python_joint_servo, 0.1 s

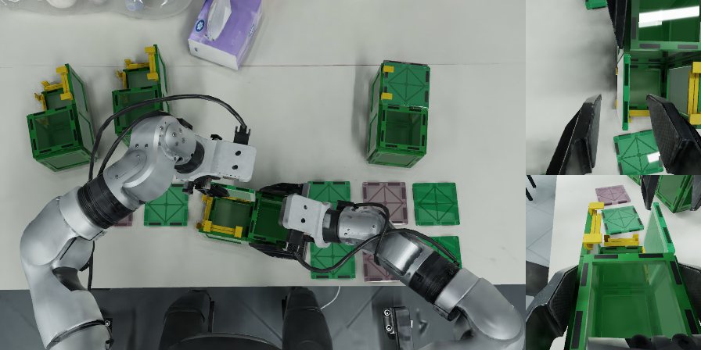R joints -51 -65 66 -14 54 1 29, 244 -13 78, 13 90 -42, 99 -14 1, 81. L joints -77 46 -54 2 -15 46 -78, 294 41 106, -9 -44 -90, -99 14 3, 37. Camera 123 -20 860, 24 1 -97, 4 -100 0
right.servo_j([-0.886, -1.133, 1.156, -0.251, 0.944, 0.015, 0.514])
right.gripper.move(0.081)
left.servo_j([-1.340, 0.807, -0.938, 0.032, -0.264, 0.806, -1.366])
left.gripper.move(0.037)

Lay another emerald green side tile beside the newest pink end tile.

right.servo_j([-0.883, -1.134, 1.168, -0.243, 0.941, 0.030, 0.519])
right.gripper.move(0.066)
left.servo_j([-1.354, 0.795, -0.941, 0.033, -0.271, 0.812, -1.362])
left.gripper.move(0.036)
